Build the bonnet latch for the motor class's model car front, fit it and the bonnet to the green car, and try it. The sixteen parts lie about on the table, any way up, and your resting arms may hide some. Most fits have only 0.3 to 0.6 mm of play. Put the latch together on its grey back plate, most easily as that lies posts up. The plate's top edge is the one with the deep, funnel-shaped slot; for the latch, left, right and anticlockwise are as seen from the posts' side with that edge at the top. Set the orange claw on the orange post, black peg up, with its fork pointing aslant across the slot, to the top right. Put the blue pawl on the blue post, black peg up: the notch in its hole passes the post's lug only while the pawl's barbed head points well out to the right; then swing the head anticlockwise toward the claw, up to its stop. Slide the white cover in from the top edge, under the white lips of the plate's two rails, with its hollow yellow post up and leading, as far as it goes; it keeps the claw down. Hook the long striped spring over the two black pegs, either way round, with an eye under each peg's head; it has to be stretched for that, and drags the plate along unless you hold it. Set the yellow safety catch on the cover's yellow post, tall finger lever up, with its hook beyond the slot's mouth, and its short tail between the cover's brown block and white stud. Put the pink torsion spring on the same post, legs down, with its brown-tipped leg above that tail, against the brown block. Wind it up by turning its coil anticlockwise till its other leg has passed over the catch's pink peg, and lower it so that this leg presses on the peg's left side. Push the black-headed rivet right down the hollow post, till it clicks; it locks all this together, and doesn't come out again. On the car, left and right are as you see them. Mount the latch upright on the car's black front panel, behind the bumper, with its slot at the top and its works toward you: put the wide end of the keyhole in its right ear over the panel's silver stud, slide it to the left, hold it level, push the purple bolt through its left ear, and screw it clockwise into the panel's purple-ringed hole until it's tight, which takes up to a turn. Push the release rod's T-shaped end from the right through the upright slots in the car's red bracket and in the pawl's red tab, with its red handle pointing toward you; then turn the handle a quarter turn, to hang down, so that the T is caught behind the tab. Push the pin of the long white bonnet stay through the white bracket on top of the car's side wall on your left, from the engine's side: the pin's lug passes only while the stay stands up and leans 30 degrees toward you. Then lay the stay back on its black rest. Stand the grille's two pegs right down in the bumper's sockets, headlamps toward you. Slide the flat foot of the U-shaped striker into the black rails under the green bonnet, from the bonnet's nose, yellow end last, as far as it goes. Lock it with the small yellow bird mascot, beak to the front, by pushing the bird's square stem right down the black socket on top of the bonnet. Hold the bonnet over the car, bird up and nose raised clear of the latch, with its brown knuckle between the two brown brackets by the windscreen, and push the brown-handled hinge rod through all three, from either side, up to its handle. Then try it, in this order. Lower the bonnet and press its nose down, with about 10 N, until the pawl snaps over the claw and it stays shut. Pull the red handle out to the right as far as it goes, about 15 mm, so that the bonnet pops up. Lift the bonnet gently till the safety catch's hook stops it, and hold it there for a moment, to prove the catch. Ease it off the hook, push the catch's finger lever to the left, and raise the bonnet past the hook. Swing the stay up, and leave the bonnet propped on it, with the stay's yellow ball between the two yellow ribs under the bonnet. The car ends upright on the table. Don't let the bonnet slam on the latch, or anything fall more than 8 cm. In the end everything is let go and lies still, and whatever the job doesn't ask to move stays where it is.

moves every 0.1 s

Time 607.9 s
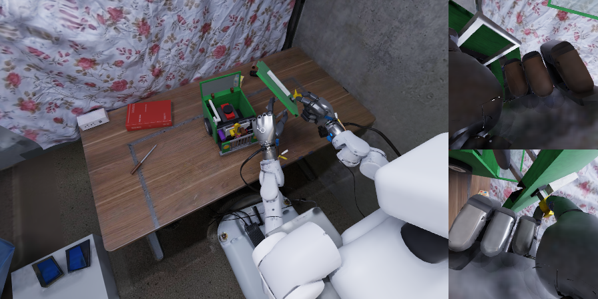C559 R570659404406494535473448419009e669680288 L553672400538524589429446545063e538690252

hold
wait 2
R502497501
R504494502500501500493
R504494502
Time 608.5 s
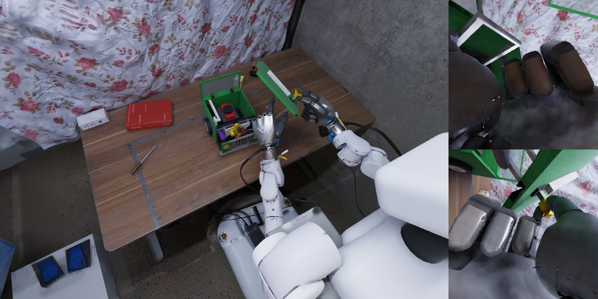C559 R570658404407494535473447419009e669680288 L553672400538524589429445545063e538690252

R503496502
R502498501
R501498501
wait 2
R502498500500499500493
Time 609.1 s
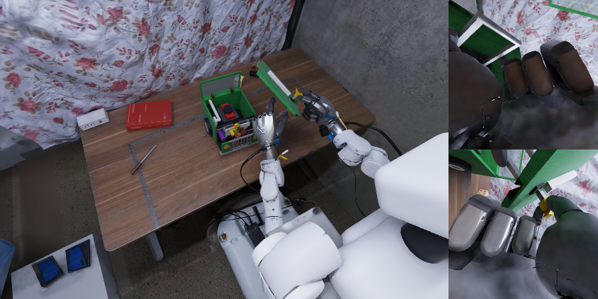C559 R571657404407494535473447419009e669680288 L553672400538524589429445545063e538690252

R504497500499499501493
R504498500
R503500500
hold
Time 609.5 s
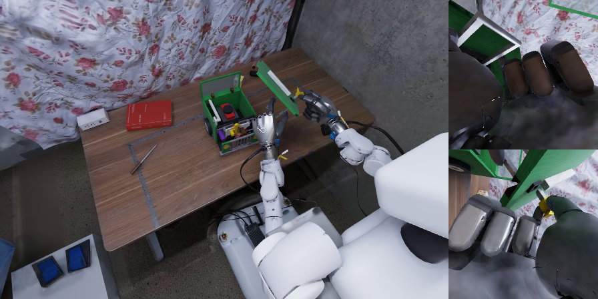C559 R572657404406493535474447419009e669679288 L553672400538524589429445545063e538690252

hold
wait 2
R499502500
R498503500500499499493
R498503499
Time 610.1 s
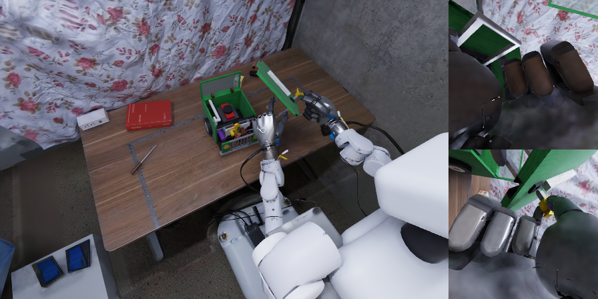C559 R571657404406494534474447419009e669679288 L553672400538524589429445545063e538690252

R499502500
R499502500
R498502500
R498502499
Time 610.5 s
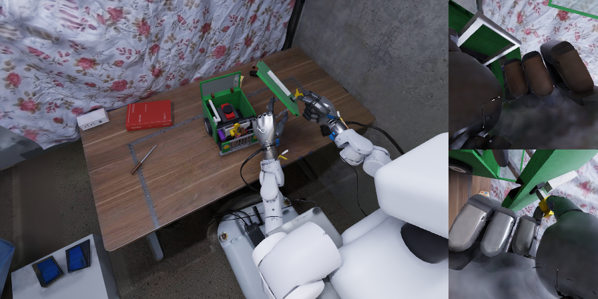C559 R571658404406494534474447419009e669679288 L553672400538524589429445545063e538690252

R498501500
R499501500
R499501500
R499501500
R499502500
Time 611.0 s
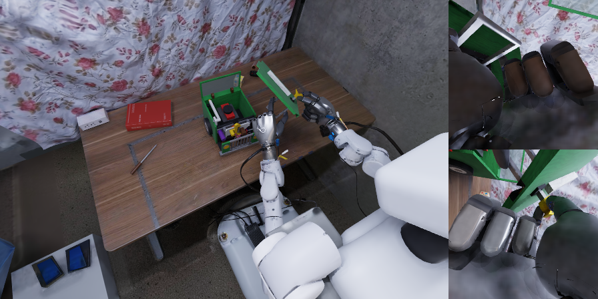C559 R571658404406494534474447419009e669679288 L553672400538524589429445545063e538690252

R499501500
R498501499
R498502499
R498502500
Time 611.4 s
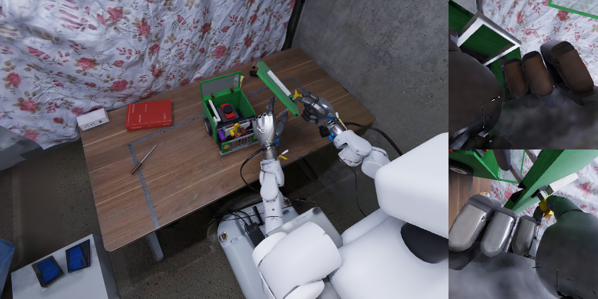C559 R570659404406494534474447419009e669679288 L553672400538524589429445545063e538690252

R499502500e503499505
Re503499505
hold
hold
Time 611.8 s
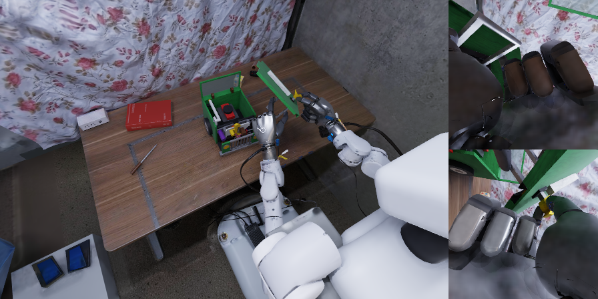C559 R570659404406494534474447419009e670679289 L553672400538524589429445545063e538690252

hold
R498502500
R496503499
R496504499
R496504499
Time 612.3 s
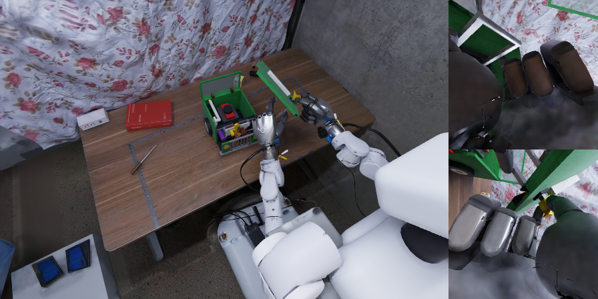C559 R569660403406494534474447419009e670679289 L553672400538524589429446545063e538690252

R495505499
R495506498
R497503499
R498502499
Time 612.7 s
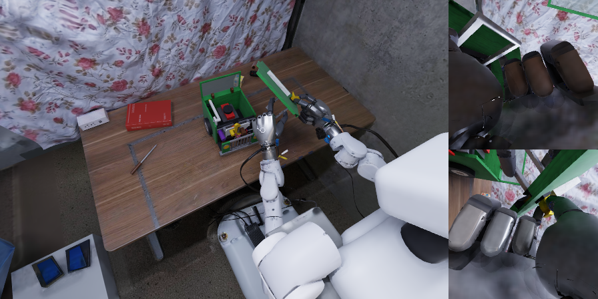C559 R568661403406494534474447419009e669680289 L553672400538524589429446545063e538690252

R498502499
R498502499
R498502499
R498502499
R499502499
R499502499
R499502499
R499502499
R499502499
R499502499
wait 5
R498502499
R497503499
R497503499
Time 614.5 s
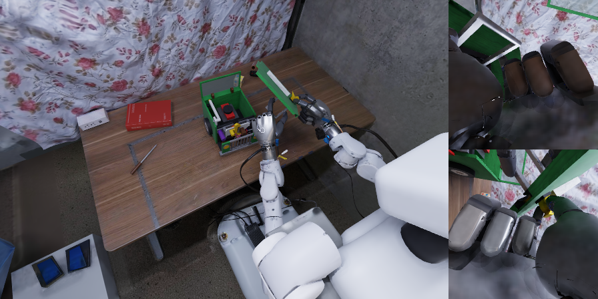C559 R568661403406494534474447419009e669680289 L552672400538524589429446545063e538690252

R498503499
R498503499
R498503499
R498502499
R498502499
R498502499
R498502499
R498502499
R498502499
R498502499
R498502499
R498502499
R499501499500500500517
R501500500500500500517
R501500500500500500511
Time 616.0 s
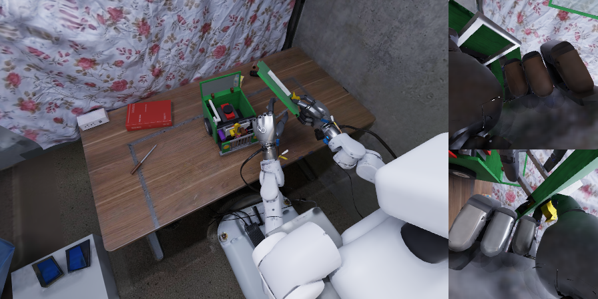C559 R567662403406494534474447419020e669680289 L553672400538524589429445545063e538690252

R502498501
R507498500
R510498499
R512498498 L498500500
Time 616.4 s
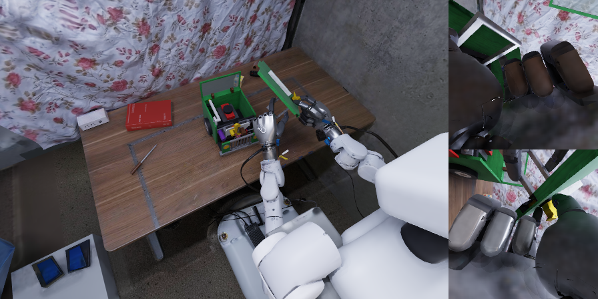C559 R568662402406494534474447419021e670679288 L554672400538524589429445545063e539690252

R511497499 L498500500
R511496500 L498501501
R511495500 L498502501
R511495499 L498502500
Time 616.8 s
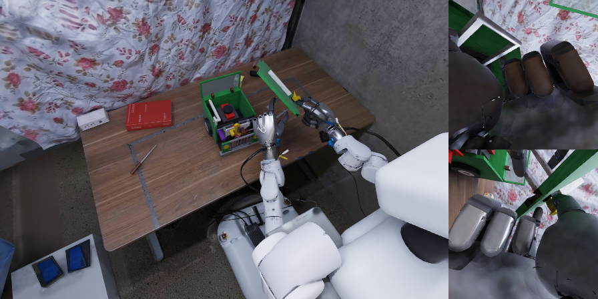C559 R572663401406495534474447419021e672676285 L553671400538524589429445545063e538690252

R508495500 L498502500
R505495502 L498502500
R504494502 L498502500
R503493502 L498502500
R503494502 L498502500
R503494502 L498502500
R503494502 L498502500
R503494503 L499501500
R503494503
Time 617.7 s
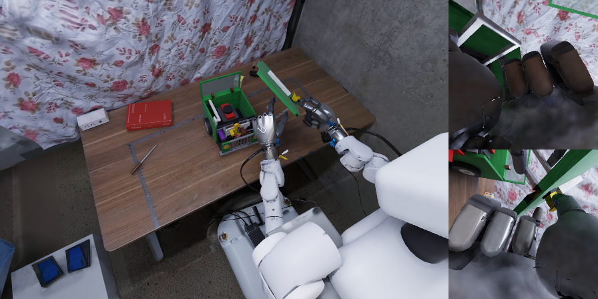C559 R572663400406495534474447419021e673675284 L553671400538524589429445545063e538690252

R503495502
R503495502
R503496502
R502496502
R502496502
R502497502
R502497502
R502497502
R502497502
R502497502
R502497501
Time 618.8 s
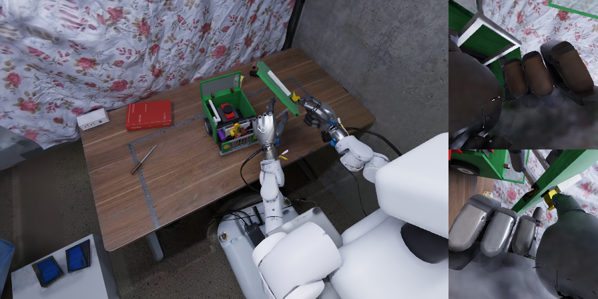C559 R573662401406494534474447419021e673675284 L553672400538524589429445545063e538690251

R501498501
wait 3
R506501496502498500506 L488492495500501499490
R512503492503496501506 L477484489500503497490
R516508490502496500500 L470480485500504495490
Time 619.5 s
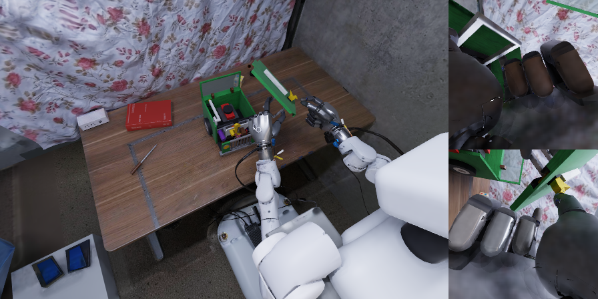C559 R575661399405491530478450416026e676672282 L548668397542523588429448548063e536690249

R503511492504494500513 L470480484500504495490
R489511494507492501513 L470480484500504496490
R482512496507490502506 L471480484500504496490
R480510496507490502513 L471480484500504496490
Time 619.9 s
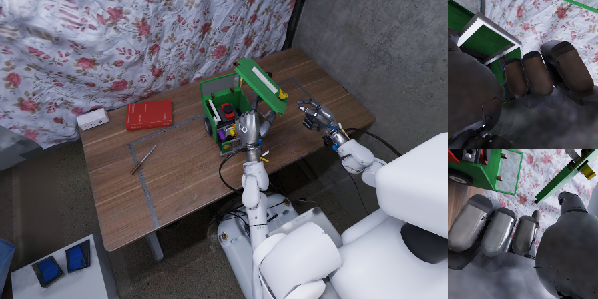C559 R571665396402487518489458410041e677672283 L537660391549520585429454553063e530690244

R480509497508491502512 L471480485500504496490
R480508496508490502506 L470480485500504496490
R476510495509488502513 L472487485500506493490
R472511495511486503512 L474495485499509491490
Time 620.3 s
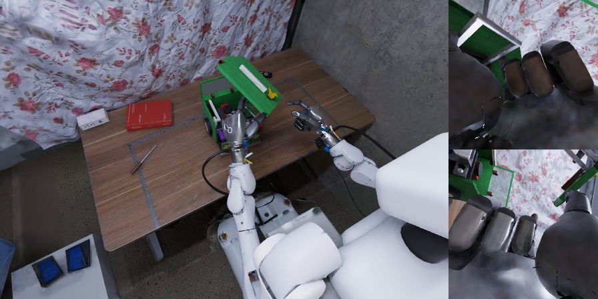C559 R562668394401483500505470405057e674676292 L526653385558516580429462559063e524690240

R470512496511485503517 L485515492498511489490e476498498
R469512497512486503513 L494529498499511488490
R469511496512486503512 L501537501498512488490
R469511496512485504508 L502536501498512487490
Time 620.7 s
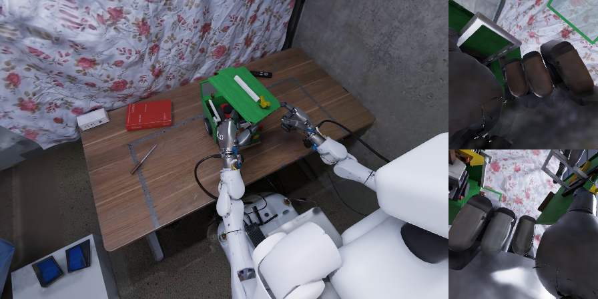C559 R551673391405481476527487405076e666683305 L523664383573505569434475571063e517689242

R481505499507492503500 L501522502499507493490
R483504501506493502500 L502519502499507494490
R481505496507491502500 L502518500500509492490
R480506499507491502500 L501523501499508492490
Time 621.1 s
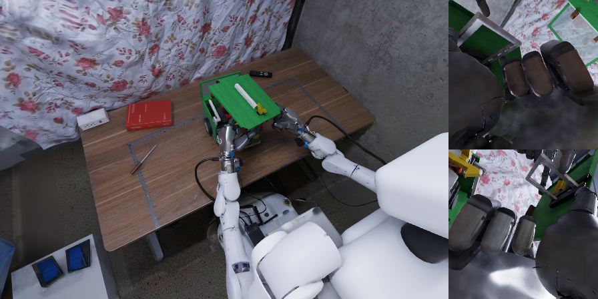C559 R543675390409481462539498408078e658687315 L524673383580497560440483579063e513689246

R488503500504495502500 L501513501499504496490
R490502500503496501500 L501509501500503497490
R490503498503495501500 L501509500500504496490
R490502499503496501500 L501511501499504496490
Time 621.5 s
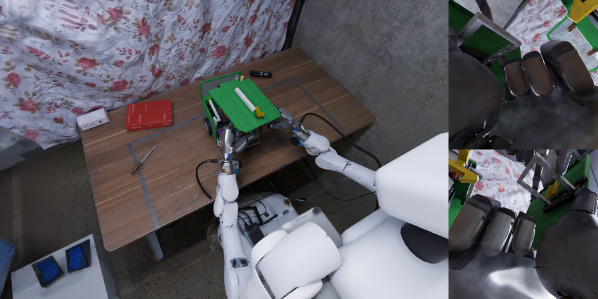C559 R539677389412482455545503411078e652688320 L524677384583493556444488582063e512690249

R491502499503497501500 L501509501500504496490
R492502498503496501500 L500507501500503497490
R492502498503496501500 L500507501500503497490
R493501499502497501500 L501506500500503497490
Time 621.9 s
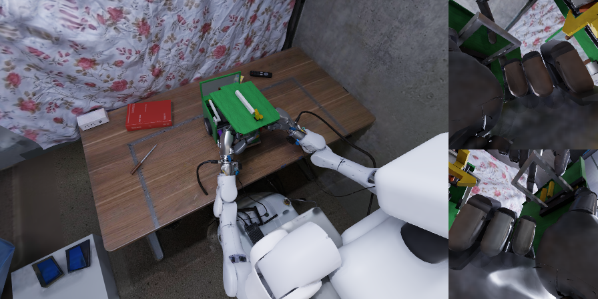C559 R537678389415483450549507413078e648689324 L525681384585489552447491584063e511690252

R493501499502497501500 L501506500500503498490
R496501499 L500503500
R498500500
hold
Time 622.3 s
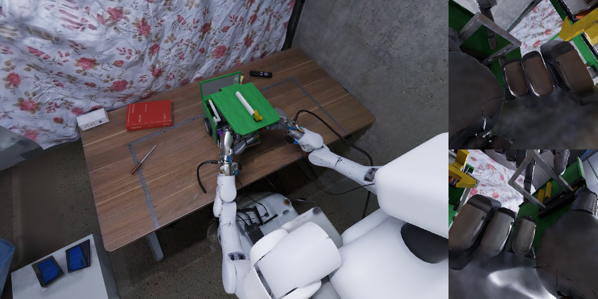C559 R535678389416484449551509414078e646689326 L525682384585488551448491585063e510690254

hold
hold
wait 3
R492499498
R486499496
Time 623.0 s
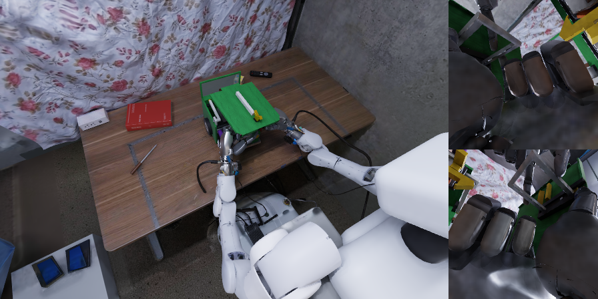C559 R533678388416484448551509414078e645689326 L525682384586488550449491585063e510690254

R485499496
R492500499
R494499499
R494499498499500500500
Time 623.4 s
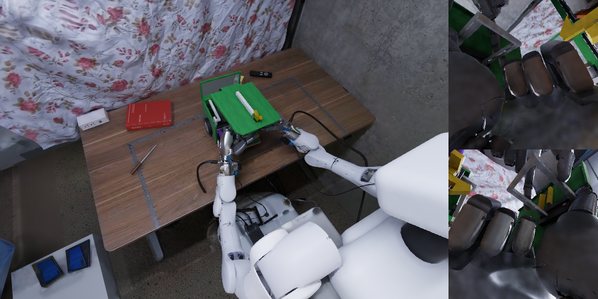C559 R530677387416484448551509414078e643690326 L525682384586488550449491585063e510690254

R493499496
R493499497
R495499498
R495499498
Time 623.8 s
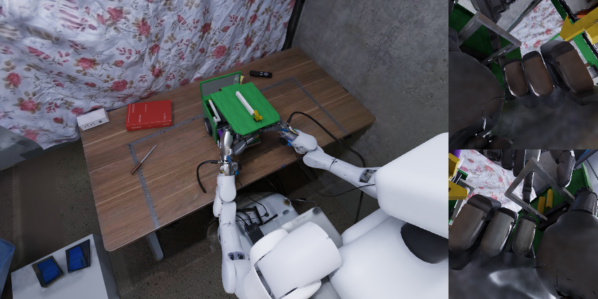C559 R528677386416483448551508415078e642690326 L525682384586488550449491585063e510690254

R494499497
R496499498
hold
hold
